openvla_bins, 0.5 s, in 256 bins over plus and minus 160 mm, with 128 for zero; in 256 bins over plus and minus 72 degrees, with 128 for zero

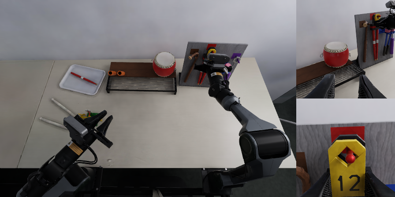R 302 -195 758, 10 -76 64, 100 7 -7, 33. L -148 64 559, 59 -67 45, 80 54 -26, 22. Camera 850, -2 -45 -89

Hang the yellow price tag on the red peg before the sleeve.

128 129 129 128 128 128 1 128 128 128 128 128 128 60
